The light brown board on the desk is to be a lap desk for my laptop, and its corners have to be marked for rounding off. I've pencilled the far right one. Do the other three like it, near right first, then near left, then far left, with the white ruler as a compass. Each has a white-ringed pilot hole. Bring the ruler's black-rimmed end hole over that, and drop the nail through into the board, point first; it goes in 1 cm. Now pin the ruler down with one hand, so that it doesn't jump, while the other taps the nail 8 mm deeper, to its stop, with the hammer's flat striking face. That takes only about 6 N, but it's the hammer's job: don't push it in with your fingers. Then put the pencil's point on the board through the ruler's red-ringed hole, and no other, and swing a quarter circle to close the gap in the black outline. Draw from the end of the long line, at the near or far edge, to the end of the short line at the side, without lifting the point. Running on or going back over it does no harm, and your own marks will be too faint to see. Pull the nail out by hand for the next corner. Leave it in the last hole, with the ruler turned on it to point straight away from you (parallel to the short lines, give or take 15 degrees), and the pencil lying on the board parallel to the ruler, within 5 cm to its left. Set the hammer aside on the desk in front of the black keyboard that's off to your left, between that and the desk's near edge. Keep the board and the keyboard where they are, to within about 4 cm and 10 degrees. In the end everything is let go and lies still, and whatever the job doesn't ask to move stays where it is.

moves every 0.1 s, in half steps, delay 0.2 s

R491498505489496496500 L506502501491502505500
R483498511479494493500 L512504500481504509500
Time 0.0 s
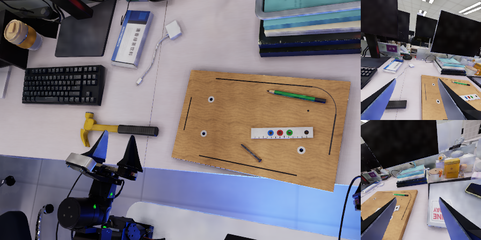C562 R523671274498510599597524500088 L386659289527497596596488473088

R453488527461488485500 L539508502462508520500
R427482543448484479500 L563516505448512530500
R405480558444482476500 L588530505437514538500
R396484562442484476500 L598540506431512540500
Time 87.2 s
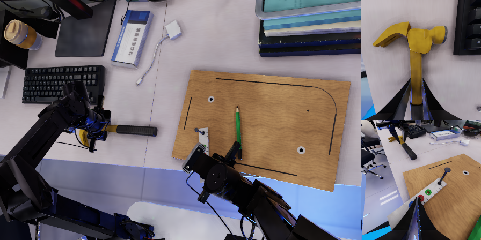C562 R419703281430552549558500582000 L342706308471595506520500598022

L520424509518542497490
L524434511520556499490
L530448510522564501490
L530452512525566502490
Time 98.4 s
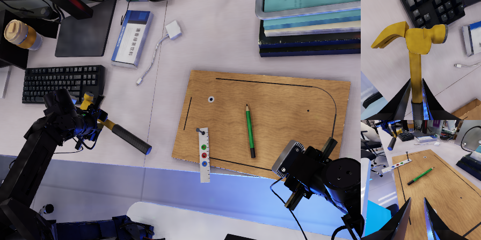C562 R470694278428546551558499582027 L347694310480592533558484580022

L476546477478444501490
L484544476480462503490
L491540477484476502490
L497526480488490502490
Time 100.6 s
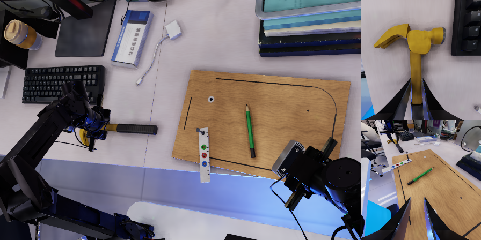C562 R470694278428546551558499582027 L341706309470595508520498598024

L499492508
L503472508504504499500
L507452507502508500500
L521442507498530502500
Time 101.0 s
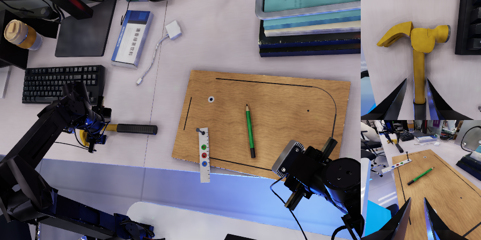C562 R470694278428546551558499582027 L342705308471595506520500598040

L535446505494552503500
L547460501488574504500
L549470503487586506500
L555478502487592506500
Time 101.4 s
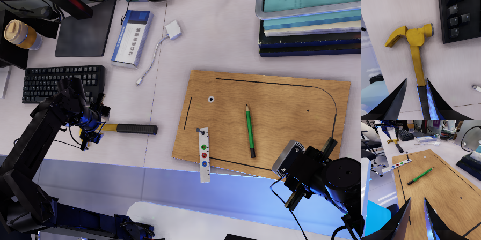C562 R470694278428546551558499582027 L347696307471595510546505589040

L559480500485594508500
L565480501485594508500
L571482502487594508500
L577484501487594510500
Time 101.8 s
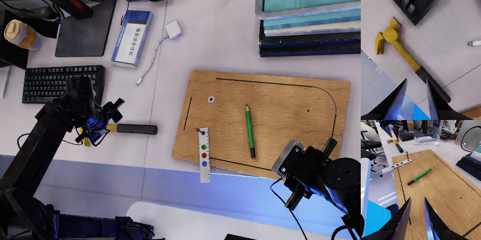C562 R470694278428546551558499582027 L356692305474595515586515548040

L581484500487594510500
L585484500487594510500
L587486497488592512500
L590488497488592512500
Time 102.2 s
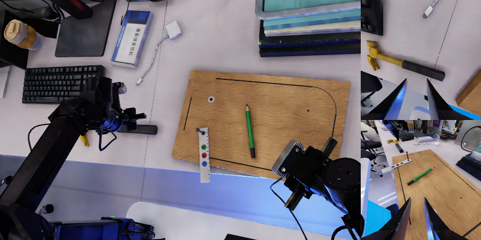C562 R470694278428546551558499582027 L369689303479596520597523490040

L592488497488592512500
L595486500490592512500
L595488500490592514500
L597492498490592514500
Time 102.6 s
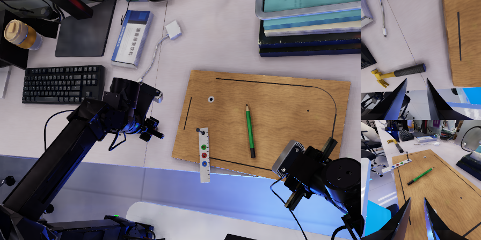C562 R470694278428546551558499582027 L384687302483596522572527436040

L597492498490592514500
L597492498492592515500
L595494498492592515500
L592494497492592515500
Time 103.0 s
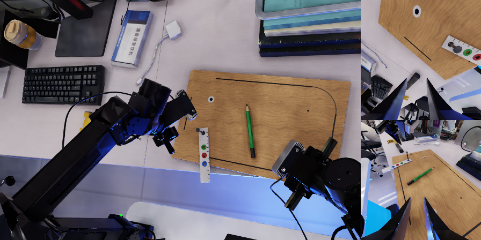C562 R470694278428546551558499582027 L398686302486596524528527408040

L590496497492592517500
L589496497492592517500
L587498497492592517500
L580498496495594519500
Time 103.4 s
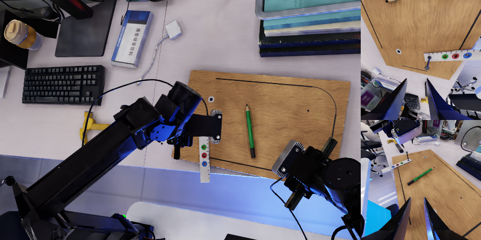C562 R470694278428546551558499582027 L414685303488596525470521407040

L576500495497594519500
L570502498497594519500
L569502500499594518500
L564504499498590516500
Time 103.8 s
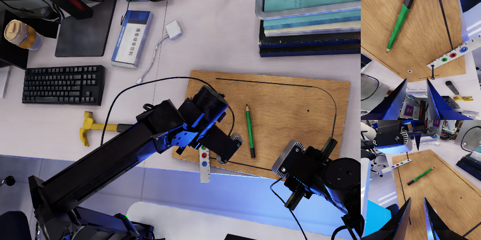C562 R470694278428546551558499582027 L428685303490596527422509438040

L563508499498588516500
L550510499499566510500
L542510498499546504500
L530504498498524500500
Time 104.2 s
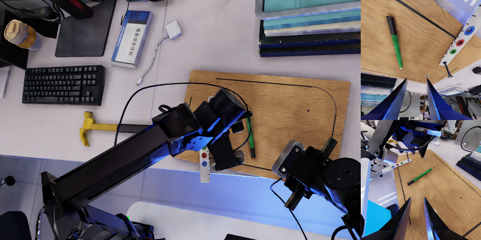C562 R470694278428546551558499582027 L440687304492595530401495491040

L520500499497512496500
L516496498499504494500
L514498498499502494500
L514498498499502494500
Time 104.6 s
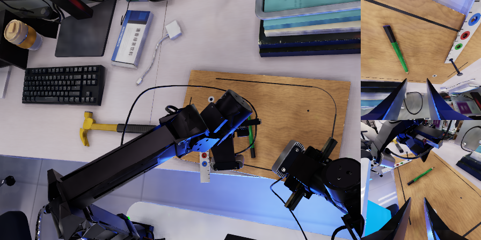C562 R470694278428546551558499582027 L442688304493595531400492501040

L512496500499502494500
L510498499499502494500
L508498499
L504498499
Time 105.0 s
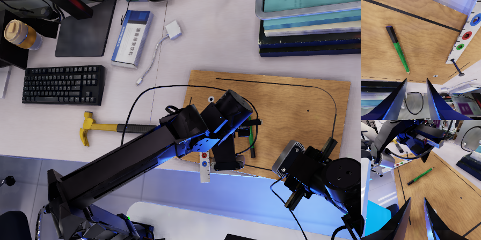C562 R470694278428546551558499582027 L443688304495595530400494502040

hold
hold
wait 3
R514496498 L510506501500496500488
R528492496 L522514501500494500488
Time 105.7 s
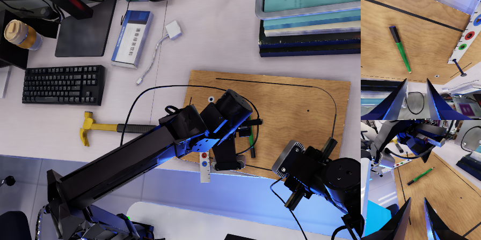C562 R470694278428546551558499582027 L444688304496595530400495502040

R537500491 L535536501500492500493
R538512486 L535554503500492502500
R524512486 L525554504500494500500
R507506491 L513544506
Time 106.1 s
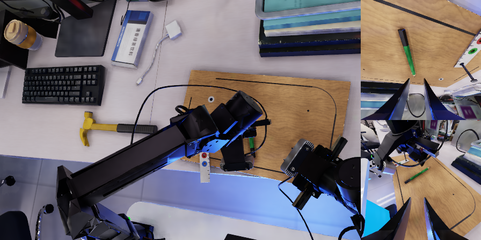C562 R477693279429546553559499581027 L449694303495595529400495500029

R497504492 L505528505
R497504492 L500520502
R497502494 L498510502
R497502494 L498508502
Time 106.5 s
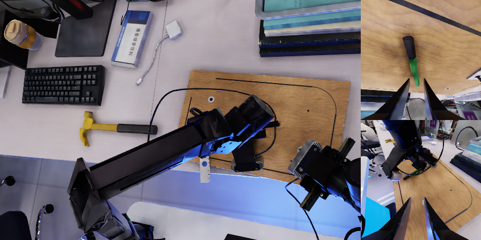C562 R478693278429546553559499581027 L451699304496595530400496499029

R499502494 L498506502
R499502496 L496506501
L496506501
L496506501
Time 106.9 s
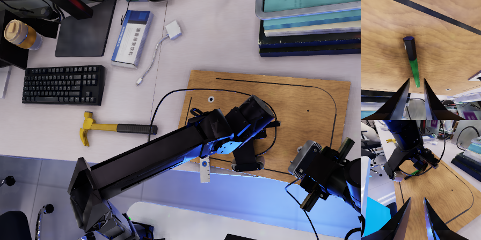C562 R478694278428546551558499582027 L451699304496595530400496499029

L498504500
hold
hold
hold
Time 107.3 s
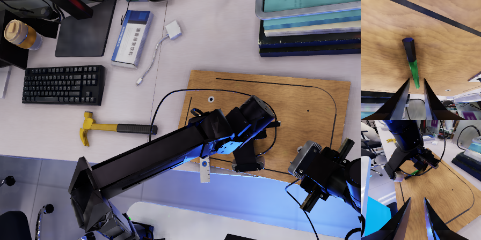C562 R478694278428546551558499582027 L451700304496595530400496498029

L498502502500500502472
L498502502500500502472
L500502500500500500485
L500500500500500500491
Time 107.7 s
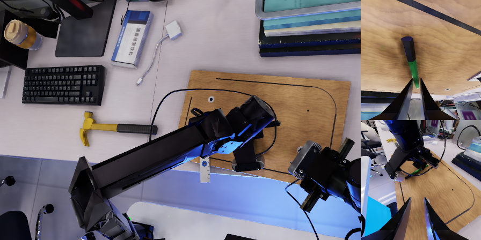C562 R478694278428546551558499582027 L451700304495595530400495498010

L500494498500500500491
L500488498500500500491
L491460491491492493492
L486434488482482486491
L477420479468466474492
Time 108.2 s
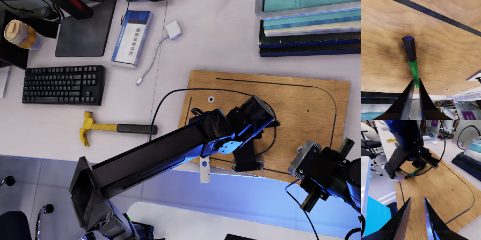C562 R478694278428546551558499582027 L450699303494596528400495497010

L469428470455456466492
L462442461446450461492
L462450459445446457492
L461460455445444456492
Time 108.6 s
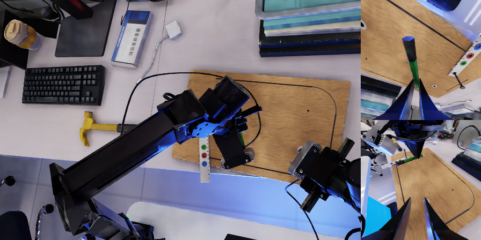C562 R478694278428546551558499582027 L443686301509600505405510470010

L461466453445444456492
L461472455445446454492
L463476457446446451492
L468484462448446449492
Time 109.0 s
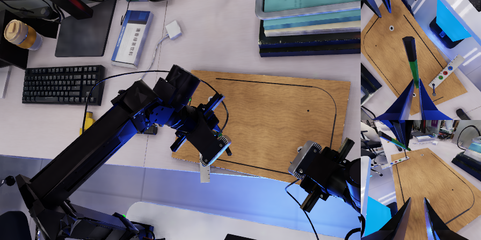C562 R478694278428546551558499582027 L432683294537591481427516433010

L473488468450446447492
L476504471459454451492
L478516473465462455492
L485520482479478469492
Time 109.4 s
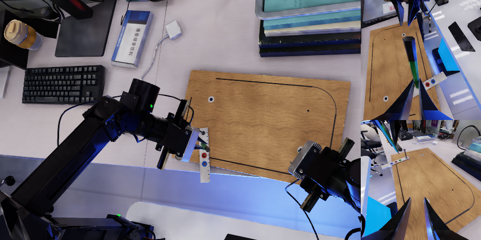C562 R478694278428546551558499582027 L423685286569568475460507409010

L493518491491490479492
L502506498498496488492
L504498497501500492492
L508490501501500494492
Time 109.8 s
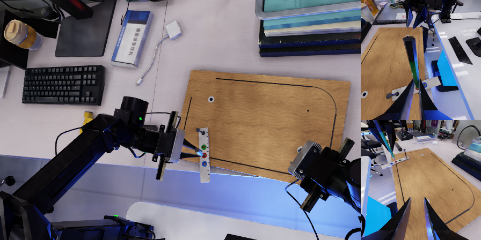C562 R478694278428546551558499582027 L420691282579558477471501404010

L506490499499500494492
L506490497499502494492
L506490497499502494492
L506492497
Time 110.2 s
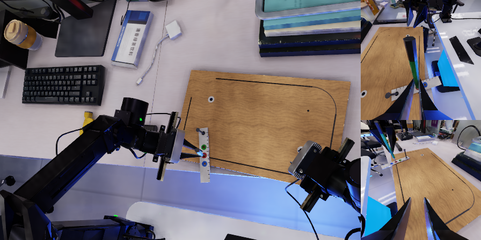C562 R478694278428546551558499582027 L420691283579557478471502404010

L504494499
hold
hold
hold
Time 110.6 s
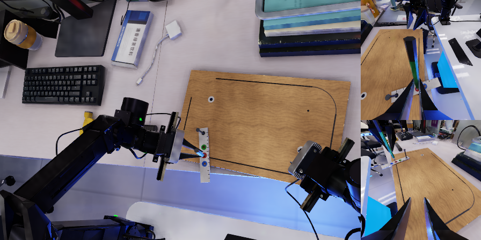C562 R478694278428546551558499582027 L421690283580555477471502404010

hold
L500506502
L500512502
L500516502
L500518500
L500516500
L500514500
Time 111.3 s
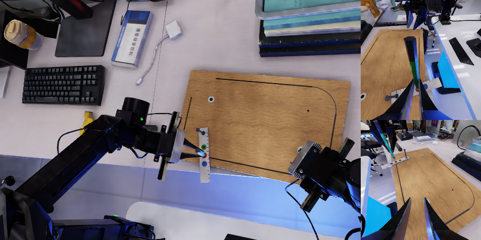C562 R478694278428546551558499582027 L421692283580555477471503404010

L500510500
L500506500
L500504500
L498504498
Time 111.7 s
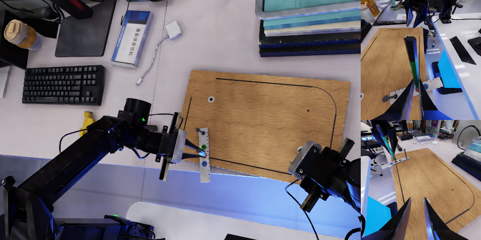C562 R478694278428546551558499582027 L421693283580555477471503404010

hold
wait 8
L493504497
L489504496500502502492
L479504497500506502492
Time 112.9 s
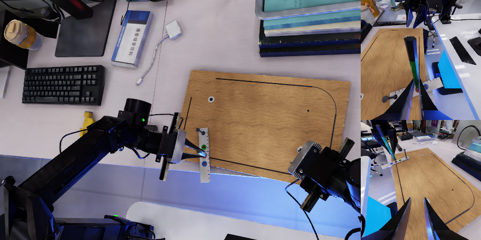C562 R478694278428546551558499582027 L421693283581554477471503404010

L473506498501508504492
L470506500501508504491
L470506502501510506491
L469506507503510506491
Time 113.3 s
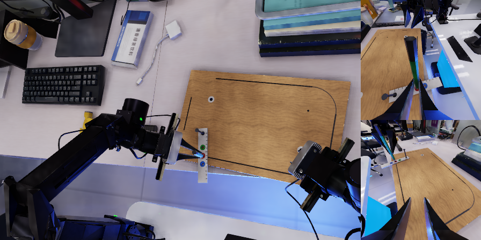C562 R478694278428546551558499582027 L418693282580553474467503406010

L469506509503510506491
L471506512503510506491
L471506512503512506491
L474506516505512505491
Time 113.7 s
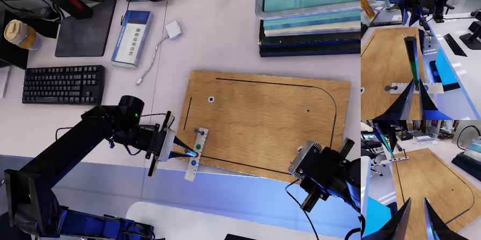C562 R478694278428546551558499582027 L413693284579553469463502407010

L474506516505512505491
L475506520505510503491
L477506522505510503491
L479506523505512505491
